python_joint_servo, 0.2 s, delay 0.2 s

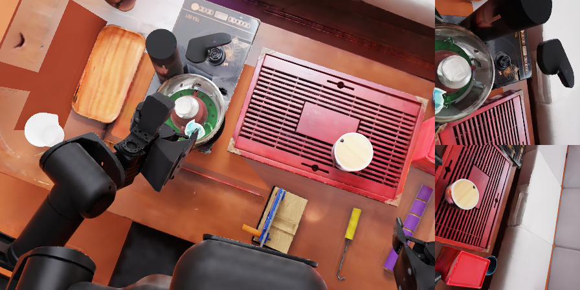R joints 58 -7 -42 -158 -22 48 31, 256 -340 303, 79 19 -59, 24 -97 0, 105. L joints 22 31 -5 -140 42 66 17, 363 173 194, 66 -25 -71, -36 -93 -1, 105. Camera 156 37 1252, 15 3 -99, 21 -98 0
right.servo_j([1.017, -0.129, -0.730, -2.753, -0.384, 0.846, 0.550])
right.gripper.move(0.105)
left.servo_j([0.380, 0.542, -0.089, -2.444, 0.726, 1.153, 0.302])
left.gripper.move(0.105)

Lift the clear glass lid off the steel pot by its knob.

left.servo_j([0.261, 0.525, -0.207, -2.277, 0.664, 1.079, 0.278])
